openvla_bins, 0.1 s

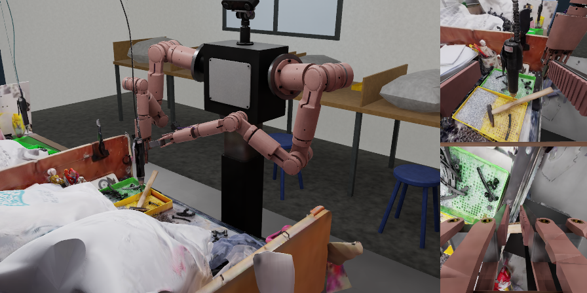R -331 62 1934, -3 96 28, 39 -25 89, 14. L -244 -21 1703, -85 18 49, 43 -32 85, 81. Base. Camera 852, 0 -94 -34

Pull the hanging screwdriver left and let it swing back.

128 128 128 128 128 128 47 128 128 128 128 128 128 255 128 128 128
